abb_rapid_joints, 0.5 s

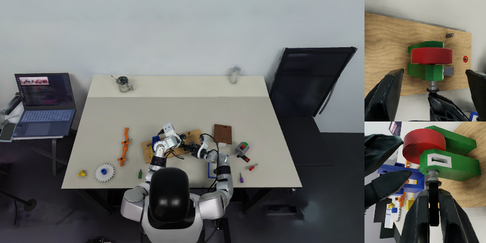R joints -37 -28 3 27 87 61 5, 354 -56 70, 50 80 -34, 12 -45 -88, 9. L joints -59 -12 6 18 -74 51 76, 382 -26 101, 58 -25 -78, 24 -86 45, 61. Camera -180 -18 1068, 57 -2 -82, 0 -100 2
T_ROB_R: MoveAbsJ [-37.4,-27.8,3.1,26.9,87.1,60.9,5.3], vmax, fine, tool0;
T_ROB_R: g_MoveTo 8.5;
T_ROB_L: MoveAbsJ [-58.8,-12.1,6.4,17.7,-74.5,51.1,76.3], vmax, fine, tool0;
T_ROB_L: g_MoveTo 61.4;

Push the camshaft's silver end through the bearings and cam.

T_ROB_R: MoveAbsJ [-37.3,-27.4,2.8,26.5,87.1,60.2,4.3], vmax, fine, tool0;
T_ROB_R: g_MoveTo 0.0;
T_ROB_L: MoveAbsJ [-58.4,-12.6,7.3,15.5,-76.1,52.2,78.9], vmax, fine, tool0;
T_ROB_L: g_MoveTo 62.8;
